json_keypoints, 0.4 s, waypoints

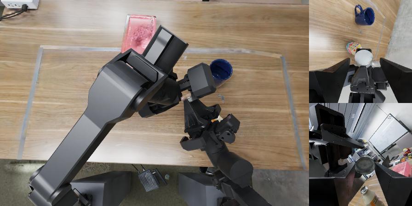R 300 -85 266, 77 51 39, 62 -44 -65, 35. L 303 -74 285, 14 -59 -80, 18 -78 60, 59. Camera 150 2 753, 28 1 -96, 2 -100 0
{"right": {"points": [207.6, -145.7, 219.4, 282.8, -72.5, 283.7, 316.7, -96.7, 248.4]}, "left": {"points": [287.0, -3.4, 380.5, 310.6, -104.6, 308.6, 296.4, -43.0, 260.9]}}

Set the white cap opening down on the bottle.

{"right": {"points": [204.8, -146.7, 226.3, 281.8, -74.7, 288.6, 312.3, -96.6, 256.8]}, "left": {"points": [289.3, -9.6, 371.7, 312.6, -107.1, 297.0, 299.6, -52.4, 254.7]}}
